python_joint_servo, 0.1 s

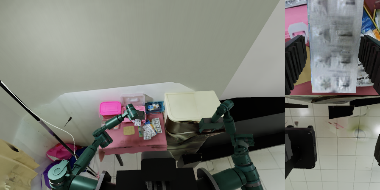R joints -64 49 101 -119 56 142 34, 377 -444 143, 2 0 -100, 1 -100 0, 80. L joints 20 94 -37 -64 -43 98 -56, 516 81 120, 24 -15 -96, -20 -97 11, 52. Camera -126 46 1221, 63 -1 -77, -4 -100 -2
right.servo_j([-1.122, 0.856, 1.761, -2.072, 0.982, 2.471, 0.586])
right.gripper.move(0.080)
left.servo_j([0.349, 1.639, -0.648, -1.109, -0.753, 1.703, -0.970])
left.gripper.move(0.052)

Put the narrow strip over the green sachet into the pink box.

left.servo_j([0.344, 1.639, -0.669, -1.084, -0.742, 1.689, -0.859])
left.gripper.move(0.048)
